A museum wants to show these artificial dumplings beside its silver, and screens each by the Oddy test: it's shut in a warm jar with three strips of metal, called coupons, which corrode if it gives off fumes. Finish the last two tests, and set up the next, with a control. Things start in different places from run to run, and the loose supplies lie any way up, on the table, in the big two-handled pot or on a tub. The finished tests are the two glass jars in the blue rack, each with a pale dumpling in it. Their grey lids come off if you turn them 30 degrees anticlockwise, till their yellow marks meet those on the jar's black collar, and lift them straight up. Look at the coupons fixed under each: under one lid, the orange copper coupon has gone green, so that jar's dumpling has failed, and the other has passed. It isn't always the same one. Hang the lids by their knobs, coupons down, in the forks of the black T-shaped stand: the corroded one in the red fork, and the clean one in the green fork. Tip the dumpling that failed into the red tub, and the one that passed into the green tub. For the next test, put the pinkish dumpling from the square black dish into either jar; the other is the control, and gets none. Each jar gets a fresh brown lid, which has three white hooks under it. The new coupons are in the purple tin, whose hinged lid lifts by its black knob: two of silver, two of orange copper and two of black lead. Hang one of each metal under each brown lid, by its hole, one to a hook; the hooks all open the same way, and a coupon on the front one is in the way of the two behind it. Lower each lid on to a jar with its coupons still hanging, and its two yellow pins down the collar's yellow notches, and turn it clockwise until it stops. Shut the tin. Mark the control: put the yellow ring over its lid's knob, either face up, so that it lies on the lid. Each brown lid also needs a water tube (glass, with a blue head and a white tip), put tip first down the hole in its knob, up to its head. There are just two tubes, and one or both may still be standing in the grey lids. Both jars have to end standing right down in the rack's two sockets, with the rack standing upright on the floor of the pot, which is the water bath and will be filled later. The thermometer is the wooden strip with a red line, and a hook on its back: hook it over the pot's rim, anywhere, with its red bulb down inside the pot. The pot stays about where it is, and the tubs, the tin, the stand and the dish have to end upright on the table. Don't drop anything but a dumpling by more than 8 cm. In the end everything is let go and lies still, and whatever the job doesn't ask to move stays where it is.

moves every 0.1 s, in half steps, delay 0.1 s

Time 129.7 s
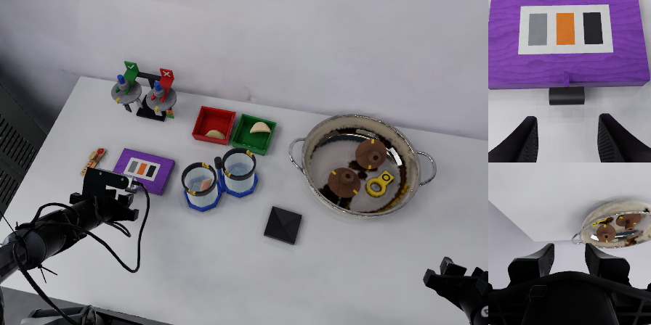C561 R585652286528577557407508535042 L428685335515575564596503474035

hold
hold
L500502502500500500509
L501506506500500500509
L502510510
L503510512
